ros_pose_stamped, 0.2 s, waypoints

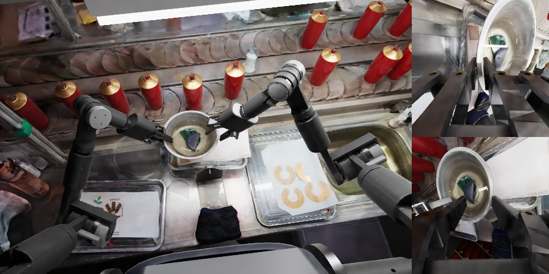R 477 -63 357, 15 41 -90, -30 -85 -44, 48. L 500 106 302, 5 -54 -84, 8 -84 54, 11. Camera 70 15 1171, 44 -5 -90, -11 -99 0
right_pose: {position: {x: 0.4771, y: -0.0628, z: 0.3571}, orientation: {x: -0.960, y: 0.165, z: -0.041, w: 0.220}}
right_gripper: {position: 0.0479}
left_pose: {position: {x: 0.4996, y: 0.1059, z: 0.3024}, orientation: {x: 0.959, y: 0.046, z: 0.010, w: 0.280}}
left_gripper: {position: 0.0112}

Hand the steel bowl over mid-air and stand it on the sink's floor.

right_pose: {position: {x: 0.4751, y: -0.0677, z: 0.3052}, orientation: {x: -0.959, y: 0.168, z: -0.041, w: 0.223}}
right_gripper: {position: 0.0422}
left_pose: {position: {x: 0.4993, y: 0.1061, z: 0.3019}, orientation: {x: 0.959, y: 0.044, z: 0.009, w: 0.281}}
left_gripper: {position: 0.0000}
